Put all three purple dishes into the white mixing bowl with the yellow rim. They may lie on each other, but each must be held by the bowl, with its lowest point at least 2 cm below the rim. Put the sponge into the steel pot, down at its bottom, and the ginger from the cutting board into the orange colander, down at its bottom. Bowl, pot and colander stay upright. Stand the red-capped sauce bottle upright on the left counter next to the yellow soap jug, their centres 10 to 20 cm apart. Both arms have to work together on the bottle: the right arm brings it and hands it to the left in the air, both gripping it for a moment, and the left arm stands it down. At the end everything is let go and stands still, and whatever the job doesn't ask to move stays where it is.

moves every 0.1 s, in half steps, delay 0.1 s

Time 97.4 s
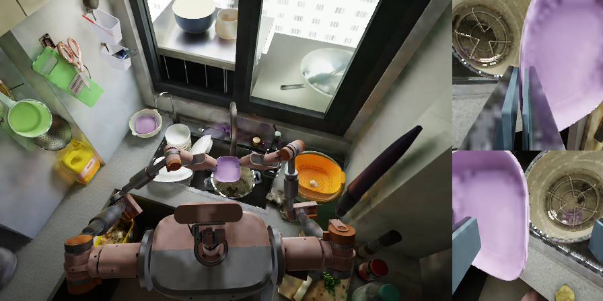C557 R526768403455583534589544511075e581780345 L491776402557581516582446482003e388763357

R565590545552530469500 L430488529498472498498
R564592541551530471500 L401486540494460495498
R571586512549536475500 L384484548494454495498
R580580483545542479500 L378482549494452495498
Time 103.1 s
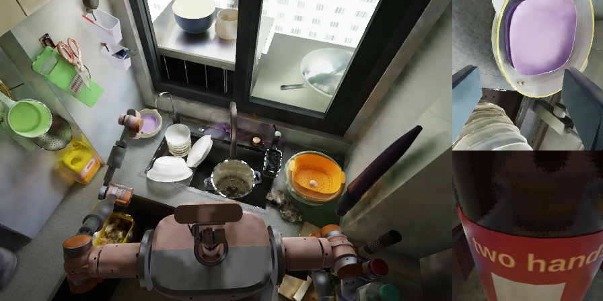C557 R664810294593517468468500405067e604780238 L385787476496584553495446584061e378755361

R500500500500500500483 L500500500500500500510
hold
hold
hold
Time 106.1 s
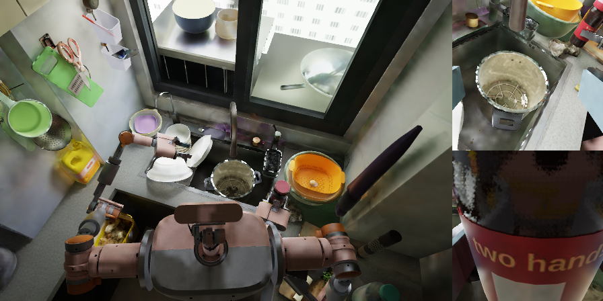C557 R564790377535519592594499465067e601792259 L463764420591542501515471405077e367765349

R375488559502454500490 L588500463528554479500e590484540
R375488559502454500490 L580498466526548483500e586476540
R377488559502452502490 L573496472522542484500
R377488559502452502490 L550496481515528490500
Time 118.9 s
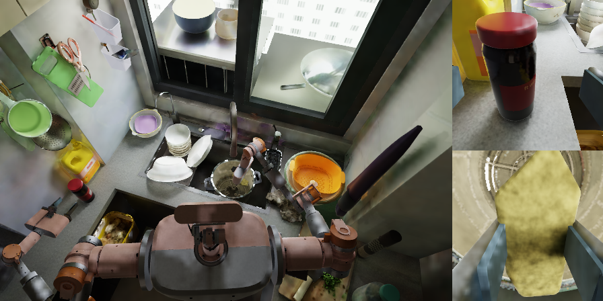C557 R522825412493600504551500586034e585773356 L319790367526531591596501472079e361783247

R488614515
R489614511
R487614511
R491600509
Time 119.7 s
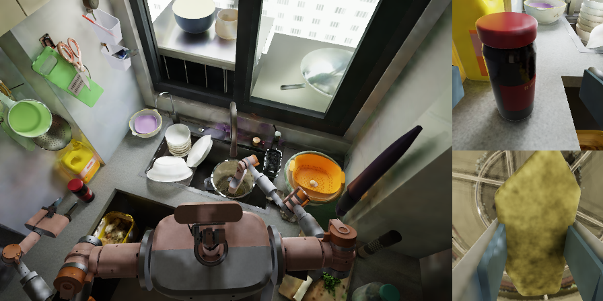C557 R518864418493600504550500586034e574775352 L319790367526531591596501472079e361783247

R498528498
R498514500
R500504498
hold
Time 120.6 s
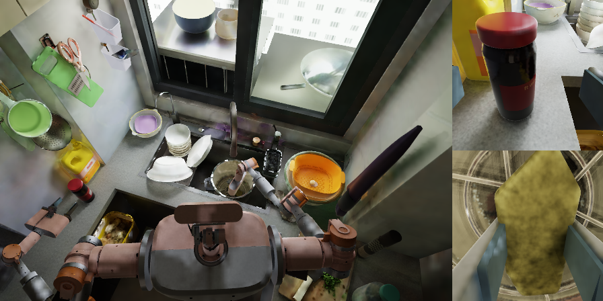C557 R518869417494600504551500586040e572775351 L319790367526531591596501472079e361783247

R500500500500500500511
hold
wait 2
R502484498
R502468496
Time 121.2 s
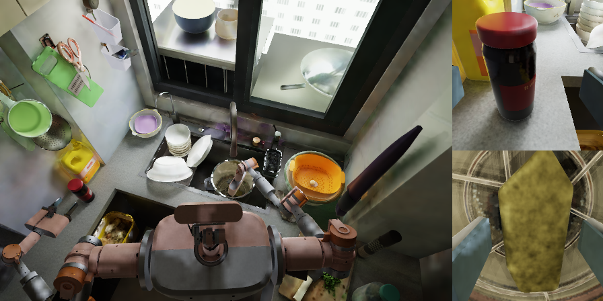C557 R518869417494600504550500586057e573775351 L319790367526531591596501472079e361783247

R507432495
R509404491
R511388491
R513384491
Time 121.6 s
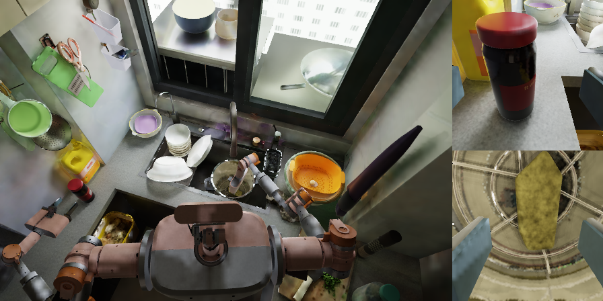C557 R520854415494600503550501586057e579776352 L319790367526531591596501472079e361783247

R513382491
R511380491
R512384479
R513388469
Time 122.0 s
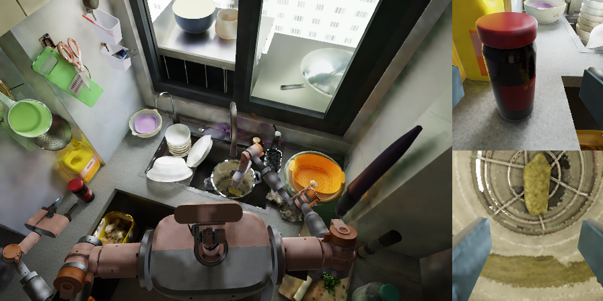C557 R522830412494600503550500586057e585774354 L319790367526531591596501472079e361783247

R515408455e509504495
R516426447e505512487
R510452459
R507472475
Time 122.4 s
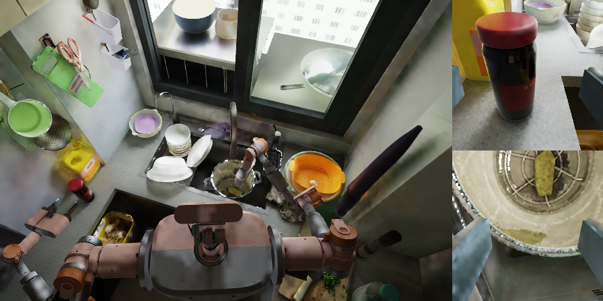C557 R525812403494600504550500587057e587774354 L319790367526531591596501472079e361783247

R503488488
R500496496
hold
hold
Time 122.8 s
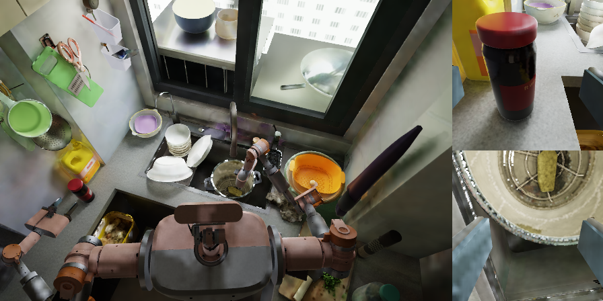C557 R526810401494600504550499587057e587774354 L319790367526531591596501472079e361783247

hold
hold
hold
hold
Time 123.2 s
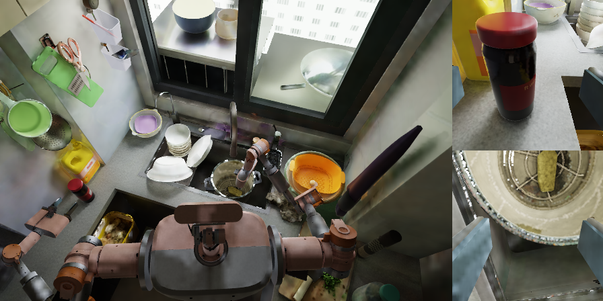C557 R526810401494600504550499586057e587774354 L319790367526531591596501472079e361783247

hold
hold
hold
hold
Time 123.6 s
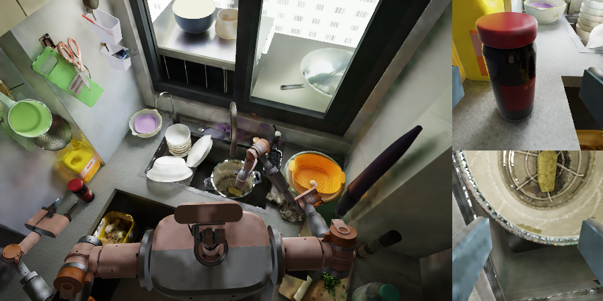C557 R526810401494600504550499586057e587774354 L319790367526531591596501472079e361783247

hold
hold
hold
hold
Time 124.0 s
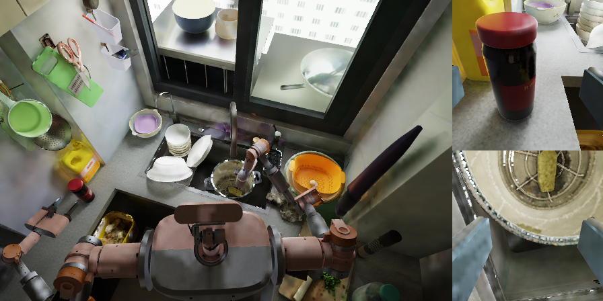C557 R526810401494600504550499586057e587774354 L319790367526531591596501472079e361783247

done
